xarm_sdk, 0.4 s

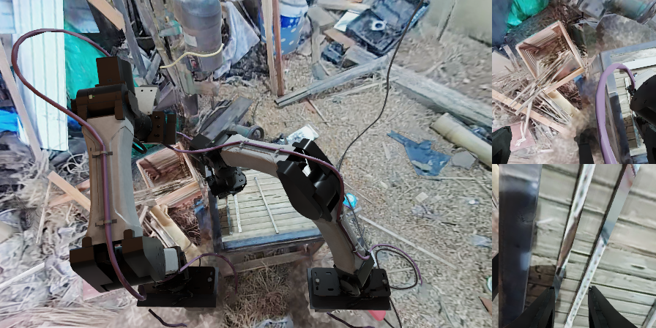R 246 104 60, -1 -1 -100, 43 -90 0, 22. L 279 271 315, 46 -1 -89, -1 -100 0, 90. Camera -152 38 869, 53 1 -85, 1 -100 -1
right.set_servo_cartesian([246.5, 103.8, 59.6, 179.9, 0.9, 25.2])
right.set_gripper_position(209)
left.set_servo_cartesian([279.0, 270.5, 315.3, 179.9, -27.5, -0.4])
left.set_gripper_position(850)

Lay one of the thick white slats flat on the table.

right.set_servo_cartesian([289.1, 84.6, 69.0, 180.2, 0.1, 49.0])
right.set_gripper_position(212)
